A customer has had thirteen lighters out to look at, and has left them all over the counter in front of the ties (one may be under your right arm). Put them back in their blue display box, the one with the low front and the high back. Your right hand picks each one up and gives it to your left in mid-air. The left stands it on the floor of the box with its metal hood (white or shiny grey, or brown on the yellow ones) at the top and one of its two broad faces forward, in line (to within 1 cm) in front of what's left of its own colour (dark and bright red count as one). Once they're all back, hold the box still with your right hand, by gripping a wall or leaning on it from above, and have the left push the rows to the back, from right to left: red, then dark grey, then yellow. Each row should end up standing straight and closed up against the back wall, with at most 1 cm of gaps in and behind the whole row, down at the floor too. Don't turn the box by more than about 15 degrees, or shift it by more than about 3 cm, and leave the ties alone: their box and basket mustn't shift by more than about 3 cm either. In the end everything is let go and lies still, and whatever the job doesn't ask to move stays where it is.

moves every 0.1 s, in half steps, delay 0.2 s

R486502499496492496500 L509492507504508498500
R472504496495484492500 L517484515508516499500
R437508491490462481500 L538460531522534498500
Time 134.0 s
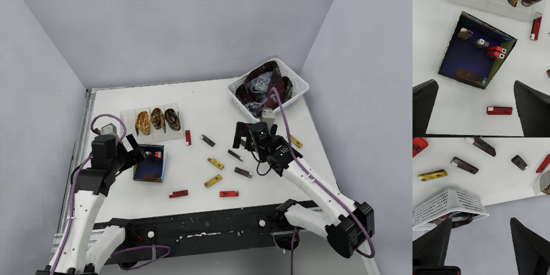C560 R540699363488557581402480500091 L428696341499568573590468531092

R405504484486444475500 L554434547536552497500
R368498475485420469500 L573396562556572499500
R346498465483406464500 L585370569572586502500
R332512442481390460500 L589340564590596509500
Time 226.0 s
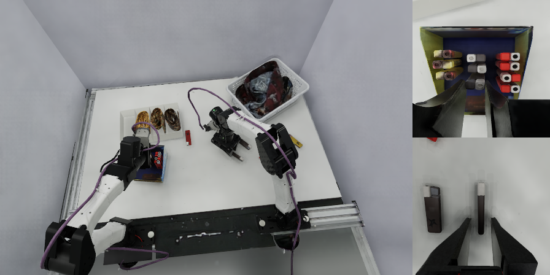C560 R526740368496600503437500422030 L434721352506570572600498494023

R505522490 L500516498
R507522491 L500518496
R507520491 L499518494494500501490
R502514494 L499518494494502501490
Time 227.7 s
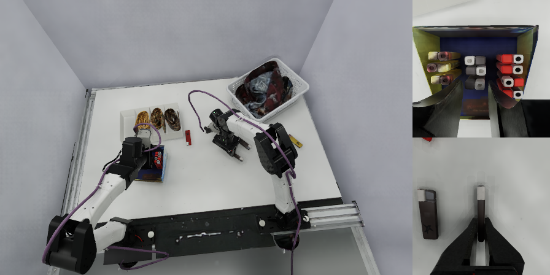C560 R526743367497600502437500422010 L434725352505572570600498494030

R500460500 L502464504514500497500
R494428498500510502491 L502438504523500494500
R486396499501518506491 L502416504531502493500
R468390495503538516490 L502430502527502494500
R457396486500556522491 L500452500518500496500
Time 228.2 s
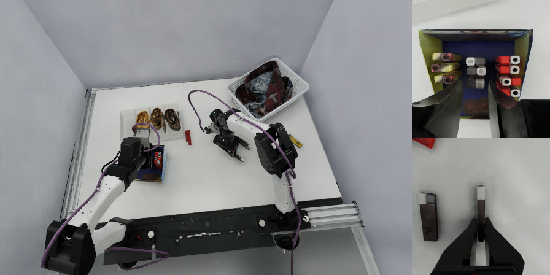C560 R527739366499600499435499424010 L434718353507565575600497494030

R440416475494580530491 L500480500508500499500
R426432472487598535491 L500494500
R408436474479614540491 L500496500
R396432477474626544491 L500496500
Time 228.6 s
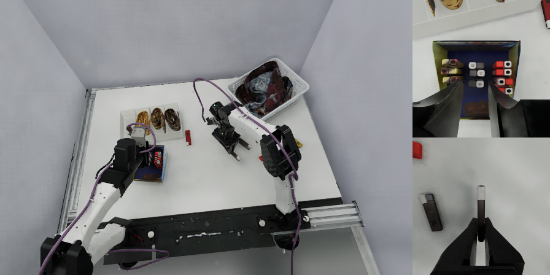C560 R522730363491600499416492446010 L434713353508560580600496493030

R387420485466634547490 L512490501502498494536
R382412490460638549491 L524482504505494486536
R388406495448636548491 L560460505509486467526
R394404499440632547491 L592438508512476447500
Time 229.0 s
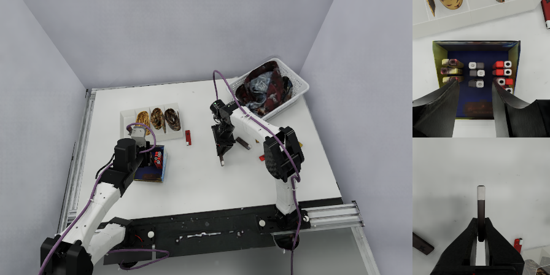C560 R509724359474596496404474504010 L435713353508560580600495493065

R403402506436622543491 L622406506516468423500
R415402509434612541491 L636378509520458405500
R429404512437598537491 L632362503519456395500
R441408513439586535491 L625360496513454393500
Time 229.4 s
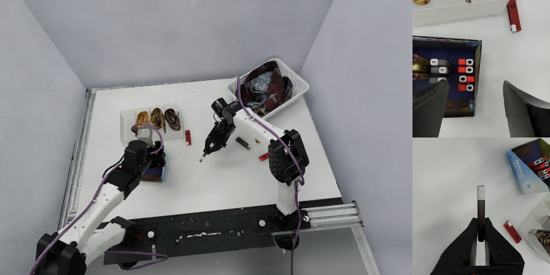C560 R497716358456589492429471564010 L453708351519555582595470498066

R453418512449566530491 L596386504508460406500
R463428511460552527490 L575408516506464422500
R475442508474532520491 L547448538504472448500
R486452505487520517491 L534478551503478468500
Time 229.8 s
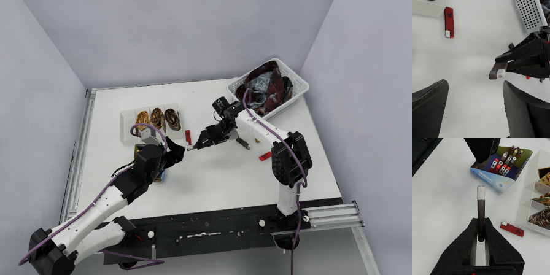C560 R491709359444582488460486591010 L472695348529542586574433507066

R490458503495510516491 L522482548506484480500
R492460503499506514491 L517474540507490485500
R494462501501502514491 L508462529511492487500
R494462501503502512491 L504460522509492489500
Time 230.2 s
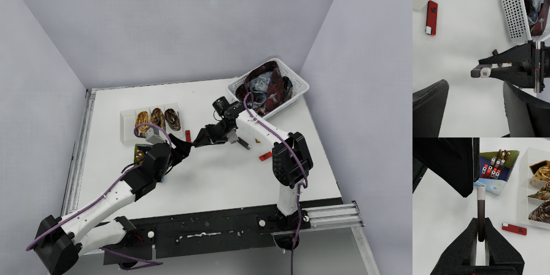C560 R490708359442580487468492594010 L476698352527542587567427514066

R496466502505500510491 L500464520509492493500
R498476504503500508491 L499470518506492495500
R498490504 L499470518506492495500
R500502504 L499470516506492495500
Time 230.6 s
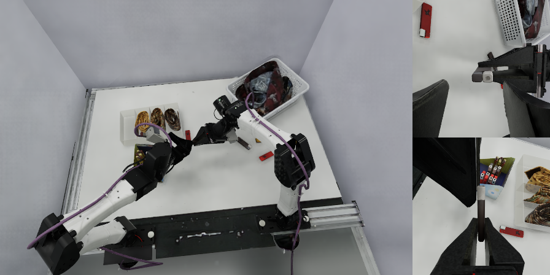C560 R489703359438577488469489594010 L477697353528540588566426513066

R498504502 L499474514504494494500
R498506500 L497482510504496496500
R500506502 L498494506
R500506502
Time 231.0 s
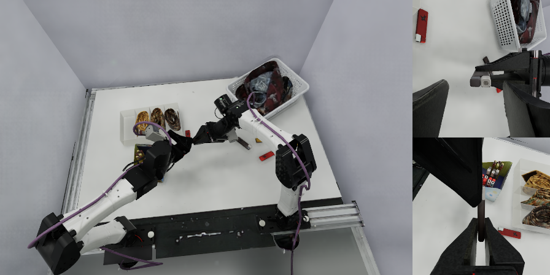C560 R489702360437576488469489595010 L477693354526536589564424512066

R500506502
R500506500
R500506502
R500506502
R500506502
R500504502
R500504500
hold
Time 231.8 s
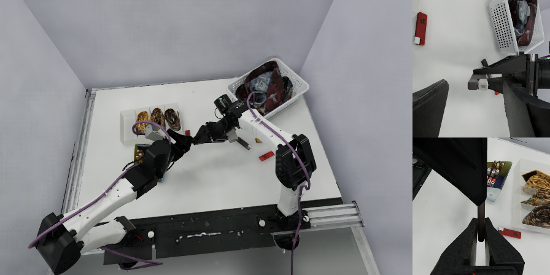C560 R489703360437577488469489595010 L477693355526536590563424513066

hold
hold
L500502498498500500460
L500502498498500500460
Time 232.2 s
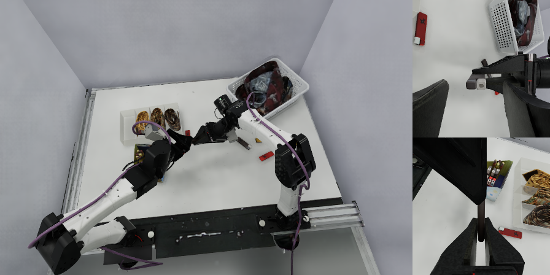C560 R489703360437577488469490595010 L477693355526536590563424513066

L500502498498500500460
L500502498498500500485
L498502498498500502489
L498504498498500502490
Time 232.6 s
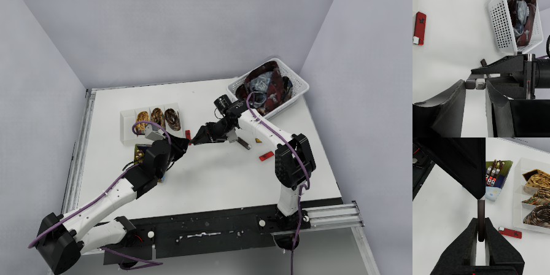C560 R489703360437577488469490595010 L477693355526536590563423512023

L498504498498500502490
L498504498498500502490
R500500500502500500519 L498504498
R500500500502500500519 L498504498
R500500500502500500517 L498504498
hold
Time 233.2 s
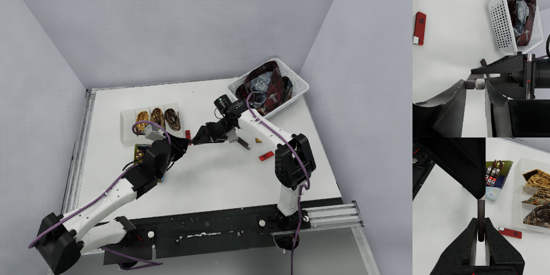C560 R489703360437577488469490595026 L477693355526537589564424513023

L502494502
L502492502
L502492502
R508490503 L502492502
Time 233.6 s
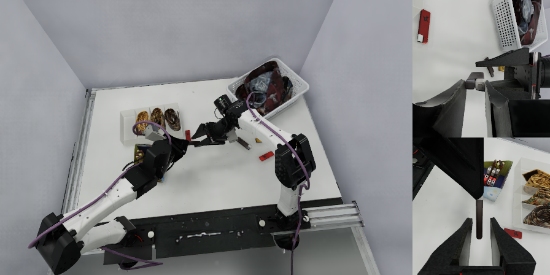C560 R489703360437577488469489595028 L477694354525538589564425514023

R516482503 L502492502
R536464503502500498500 L498492504504500502490
R552448502504500496500 L492494503501502506490
R575436494512500495500 L455500506500506528490
R588432481523498492500 L419508507496510552490
R611442465531496487500 L372516493487522581490
